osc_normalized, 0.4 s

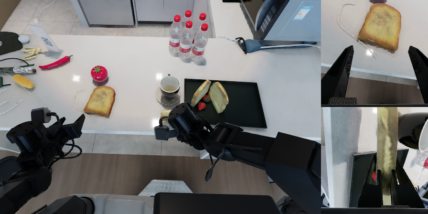R 315 -7 121, 61 28 -74, 73 15 66, 9. L 289 366 146, 87 0 -50, 12 -97 20, 74. Camera 73 45 693, 45 2 -89, 4 -100 0

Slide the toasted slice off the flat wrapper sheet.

[0.100, -0.315, 0.042, 0.051, 0.374, -0.103, 0.85, 0.200, 0.045, -0.109, -0.072, 0.183, 0.411, -0.58]
